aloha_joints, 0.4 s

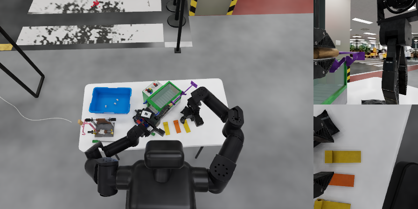R joints -76 -37 86 -66 45 -74 56, 453 -201 98, 0 -1 -100, -32 95 -1, 61. L joints -29 38 -64 -103 -51 18 7, 514 -53 201, 77 -64 1, 1 0 -100, 20. Camera -93 15 1377, 47 1 -88, 1 -100 -1
[-0.502, 0.655, -1.125, -1.806, -0.893, 0.310, 0.118, 0.19, -1.321, -0.639, 1.499, -1.148, 0.780, -1.291, 0.986, 0.57]

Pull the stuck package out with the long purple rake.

[-0.492, 0.644, -1.136, -1.765, -0.894, 0.300, 0.146, 0.36, -1.321, -0.639, 1.499, -1.148, 0.780, -1.291, 0.986, 0.56]
